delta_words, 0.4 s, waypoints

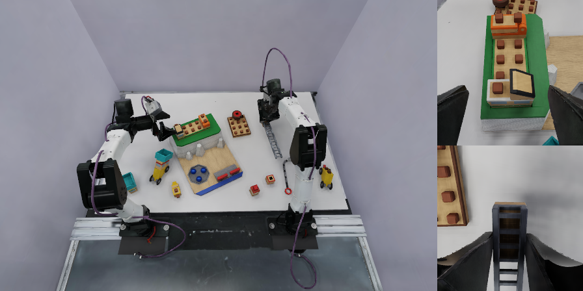R 240 859 667, -9 89 45, 98 2 18, 31. L -194 750 558, 87 25 43, 44 1 -90, 88. Camera 950, 1 86 51, 100 -1 0

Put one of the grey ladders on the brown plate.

R left 63 down 1 near 13 tipaway 1 ccw 2 tipright 1 close 14 L right 0 open 1
